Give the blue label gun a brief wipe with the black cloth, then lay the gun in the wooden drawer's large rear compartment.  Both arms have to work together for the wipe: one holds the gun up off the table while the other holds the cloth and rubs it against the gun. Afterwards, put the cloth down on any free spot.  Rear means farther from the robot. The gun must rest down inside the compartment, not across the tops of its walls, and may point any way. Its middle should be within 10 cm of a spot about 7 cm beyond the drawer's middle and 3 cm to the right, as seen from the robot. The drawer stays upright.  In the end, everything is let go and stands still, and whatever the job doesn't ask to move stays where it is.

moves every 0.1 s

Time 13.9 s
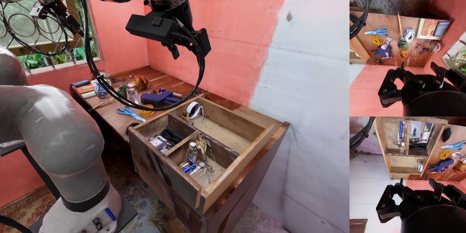C536 R511544374531587537426498567088e400501272 L377547493531588535425500566088e285501373

R499504508499496500500 L506504493499499501500
R498508516498491499500 L511508487498499501500
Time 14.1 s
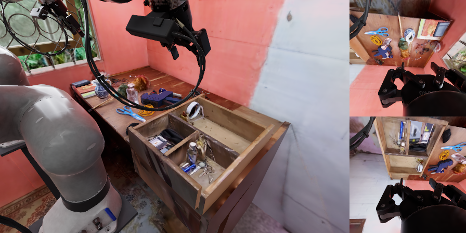C536 R511545376530588537423499564088e402500272 L378547491530589535425500566088e285501373

R498514527498487499495 L518513479497498502500
R498516530498485500495 L520515476497498502500
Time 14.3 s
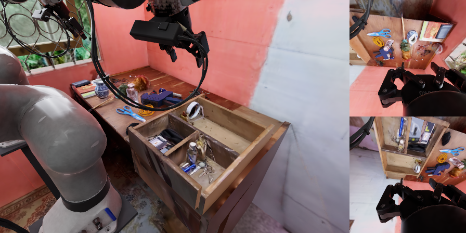C536 R510548381527588539417501556085e407496272 L381550487529590533424500565088e285501373

R499512523498489500500 L516512481497498502500
R499510523498489500500 L516512482497498502500
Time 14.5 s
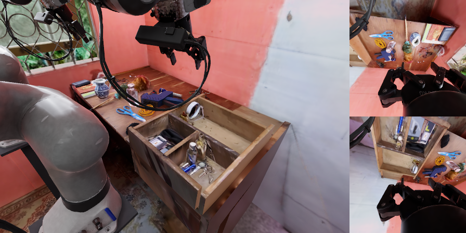C536 R510551386524589539413502549083e412492273 L385553483527591532423501564088e286500374

R498511525497486499500 L518513480496498502500
R498512523498488500500 L518512481497499502500
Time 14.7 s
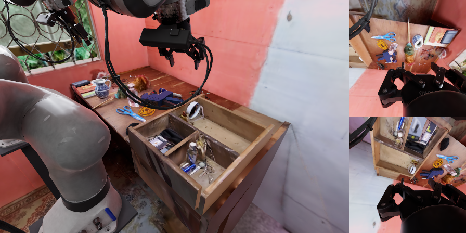C536 R509553391520590539408503540083e417489275 L388556478525592530423501563088e286499374

R500511524498488499494 L517512481498499502500
R498511525498486499494 L517513480497498502500
